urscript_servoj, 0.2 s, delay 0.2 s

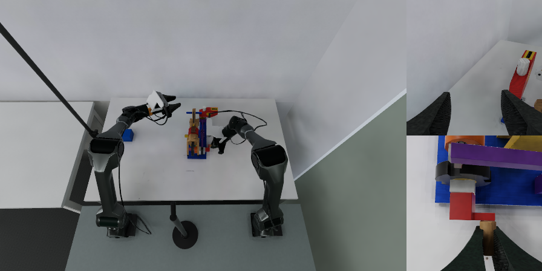R joints 16 117 -75 32 51 -95, 359 -101 45, -1 43 -90, 100 0 -1, 12. L joints -4 124 -87 81 -57 -59, 525 88 182, 51 -83 -23, -85 -53 -1, 50. Camera -120 -36 980, 50 -1 -87, 0 -100 1
servoj([0.2857, 2.0447, -1.3143, 0.5659, 0.8864, -1.6529]) # right
rq_move(222) # right
servoj([-0.0673, 2.1608, -1.5183, 1.4076, -0.9878, -1.0261]) # left
rq_move(120) # left

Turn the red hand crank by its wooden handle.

servoj([0.3012, 2.0312, -1.1747, 0.6276, 0.7620, -1.7412]) # right
rq_move(255) # right
rq_move(119) # left
